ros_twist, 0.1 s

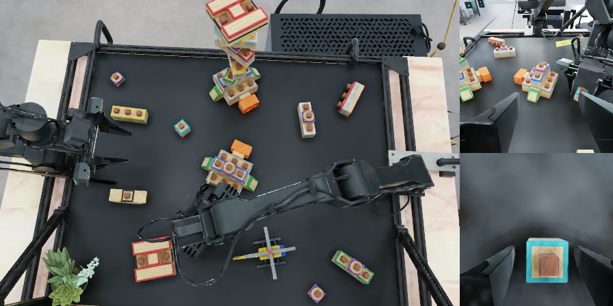R -125 63 17, 17 30 -94, 86 -51 0, 57. L -1 235 202, -2 -94 -33, -100 1 1, 57. Camera -223 -13 959, 28 2 -96, 5 -100 0

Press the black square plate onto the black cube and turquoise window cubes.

right_twist: {linear: {x: 0.000, y: 0.000, z: 0.000}, angular: {x: 0.00, y: 0.00, z: 0.00}}
right_gripper: {position: 0.058}
left_twist: {linear: {x: 0.000, y: 0.000, z: 0.000}, angular: {x: 0.00, y: 0.00, z: 0.00}}
left_gripper: {position: 0.058}
